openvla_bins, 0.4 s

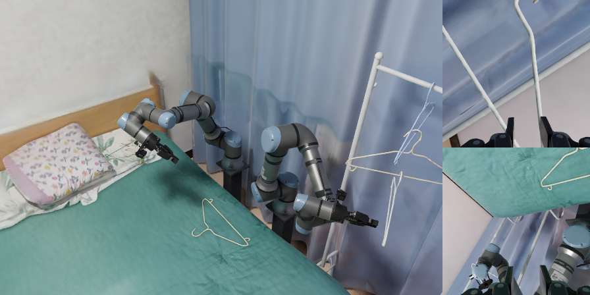R -221 61 1836, 79 61 8, 5 -20 98, 30. L 617 307 1539, 92 24 -30, -19 -38 -90, 30. Camera 1598, 0 -81 -58

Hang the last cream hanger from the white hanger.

128 128 128 128 128 128 87 125 127 129 128 128 128 88
